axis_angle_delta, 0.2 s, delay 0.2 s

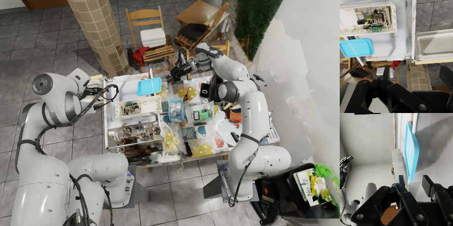R 617 22 342, -46 88 -13, 0 -15 -99, 40. L 352 407 593, 49 -2 -87, -1 100 -3, 88. Camera -174 32 1330, 47 -1 -88, -5 -100 -2

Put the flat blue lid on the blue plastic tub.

right position: -1.9 3.4 -1.3; rotation: 0.27 -0.85 0.44 1.8; gripper: 3.0
left gripper: 8.9
